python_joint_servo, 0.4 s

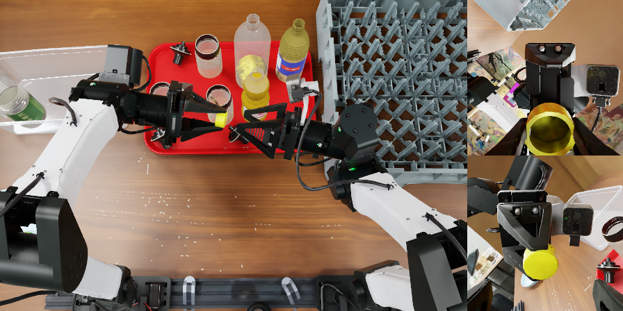R joints 16 83 31 52 -58 45, 293 -10 238, 26 97 -1, 67 -19 -72, 70. L joints -6 96 69 -45 78 -63, 300 44 239, -6 -98 -18, 70 -17 69, 31. Camera 18 5 889, 31 1 -95, -1 -100 -2
right.servo_j([0.277, 1.452, 0.546, 0.905, -1.013, 0.780])
right.gripper.move(0.070)
left.servo_j([-0.097, 1.674, 1.197, -0.786, 1.363, -1.099])
left.gripper.move(0.031)

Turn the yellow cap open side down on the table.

right.servo_j([0.395, 1.524, 0.598, 0.936, -0.890, 0.790])
left.servo_j([-0.097, 1.674, 1.197, -0.786, 1.363, -1.096])
left.gripper.move(0.000)
